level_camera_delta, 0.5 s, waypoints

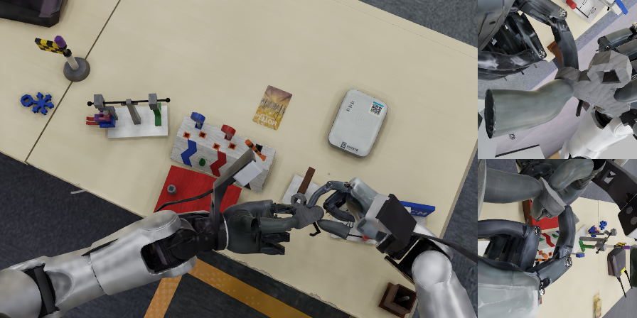R 121 976 191, -89 11 -44, -44 -34 83, 18, tips -37 153 33, -12 172 84, -19 121 31, -40 123 35, -59 115 34. L 93 1002 190, 80 -45 -39, -59 -69 -42, 9, tips 45 -121 80, 40 -140 115, 16 -111 61, -1 -116 67, -23 -112 66. Camera 1228, 0 96 28, 100 0 0

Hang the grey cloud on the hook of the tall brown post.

R501499497501499500518t489494500i499507500r500500500 L501501500500500500491t500500500
